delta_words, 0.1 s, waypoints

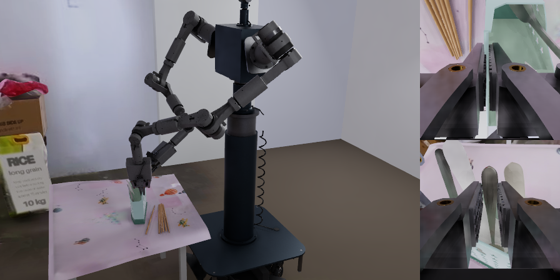R -319 782 1677, -69 54 -49, -53 8 84, 12. L -292 822 1606, -3 90 44, -100 1 -9, 2. Base. Head 0 60. Camera 967, 0 34 94, 100 0 0

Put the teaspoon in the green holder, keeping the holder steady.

R down 3 tipaway 0 close 12 L right 0 tipaway 1 close 2 B500500500 E500500
